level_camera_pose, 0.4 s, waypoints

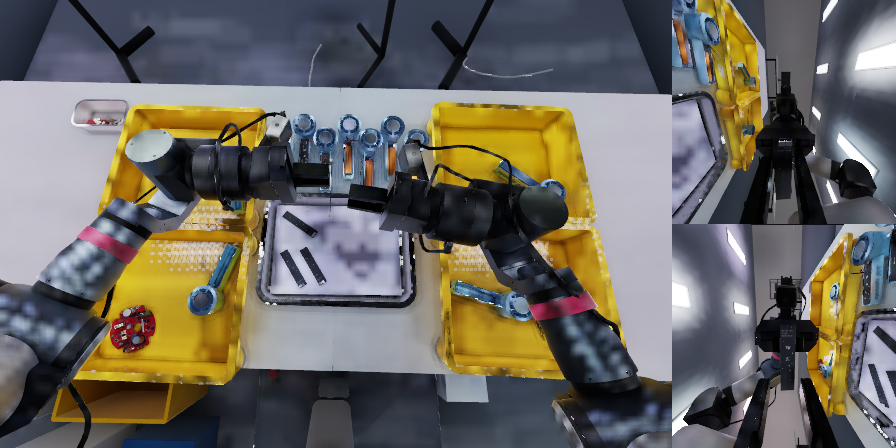R 25 388 159, -98 0 18, 0 100 1, 29. L -19 392 198, 100 1 -2, 1 -100 0, 19. Camera 622, 0 96 28, 100 0 0
R506597290402500518500600501029 L495598299600501498501400500019

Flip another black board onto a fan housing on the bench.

R504598290402500518500600500029 L495598299600501498501400500000
